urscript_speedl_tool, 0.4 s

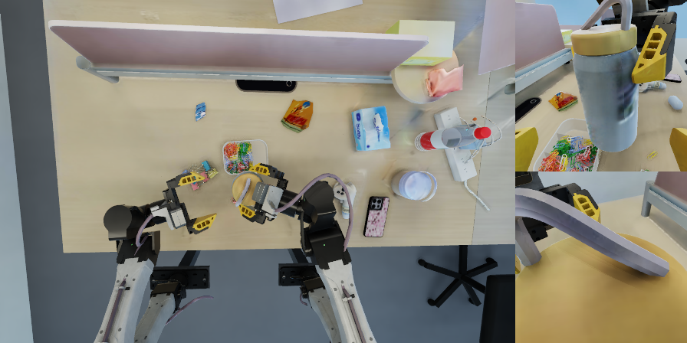R 9 540 -94, -89 36 28, 32 5 94, 84. L -98 553 -121, 96 6 28, 28 1 -96, 94. Camera 762, 6 99 -10, 100 -6 0

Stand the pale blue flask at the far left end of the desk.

speedl(in_tool([-0.003, 0.000, -0.001, 0.00, 0.00, 0.00]), a=5) # right
rq_move(71) # right
speedl(in_tool([0.001, 0.000, -0.001, 0.01, 0.02, 0.00]), a=5) # left
rq_move(0) # left
